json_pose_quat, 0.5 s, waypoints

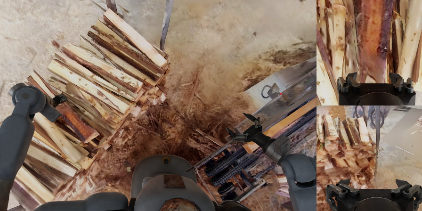R 365 -276 1090, 63 50 -60, 62 -78 0, 103. L 407 551 1029, 14 17 -98, -77 64 0, 76. Camera 220 59 1937, 23 1 -97, 4 -100 0
{"right": {"position": [0.365, -0.276, 1.090], "rotation": [0.146, -0.843, -0.296, -0.424], "gripper": 0.103}, "left": {"position": [0.407, 0.551, 1.029], "rotation": [0.101, -0.422, 0.900, 0.047], "gripper": 0.076}}

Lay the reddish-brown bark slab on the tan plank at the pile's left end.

{"right": {"position": [0.382, -0.079, 1.053], "rotation": [0.173, -0.824, -0.358, -0.403]}, "left": {"position": [0.270, 0.680, 0.999], "rotation": [0.103, -0.438, 0.892, 0.046], "gripper": 0.036}}
